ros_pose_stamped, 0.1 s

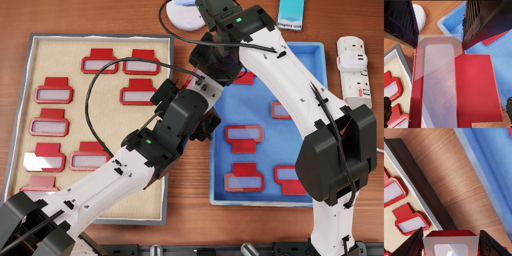R 403 -6 142, 16 28 -95, -53 -78 -32, 45. L 343 26 135, 75 -23 -62, -53 -78 -35, 91. Camera 35 22 888, 30 0 -95, -1 -100 -1
right_pose: {position: {x: 0.4034, y: -0.0055, z: 0.1416}, orientation: {x: -0.944, y: 0.288, z: -0.036, w: 0.159}}
right_gripper: {position: 0.0453}
left_pose: {position: {x: 0.3429, y: 0.0256, z: 0.1351}, orientation: {x: -0.837, y: 0.333, z: -0.433, w: 0.035}}
left_gripper: {position: 0.0910}

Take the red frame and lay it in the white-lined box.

right_pose: {position: {x: 0.4032, y: -0.0056, z: 0.1415}, orientation: {x: -0.944, y: 0.288, z: -0.035, w: 0.158}}
right_gripper: {position: 0.0305}
left_pose: {position: {x: 0.3438, y: 0.0244, z: 0.1373}, orientation: {x: -0.836, y: 0.330, z: -0.437, w: 0.031}}
left_gripper: {position: 0.0912}
